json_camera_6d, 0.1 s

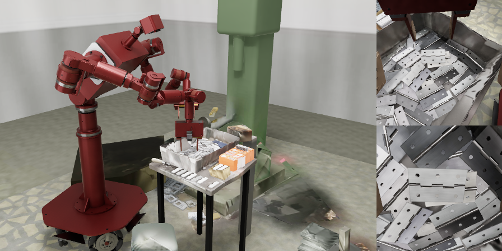R 5 116 1927, 0 96 29, -100 1 -5, 74. L -10 -53 2035, 0 82 -58, -100 0 1, 74. Camera 858, 0 -94 -34
{"right": {"position": [0.005, 0.116, 1.927], "rotation": [0.051, 0.290, -0.956, -0.999, 0.014, -0.049], "gripper": 0.074}, "left": {"position": [-0.010, -0.053, 2.035], "rotation": [-0.012, -0.577, -0.817, -1.000, 0.005, 0.012], "gripper": 0.074}}

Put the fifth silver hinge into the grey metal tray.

{"right": {"position": [0.010, 0.076, 1.885], "rotation": [0.180, 0.255, -0.950, -0.983, 0.071, -0.167], "gripper": 0.074}, "left": {"position": [-0.008, -0.053, 2.035], "rotation": [-0.010, -0.576, -0.818, -1.000, 0.005, 0.009], "gripper": 0.074}}
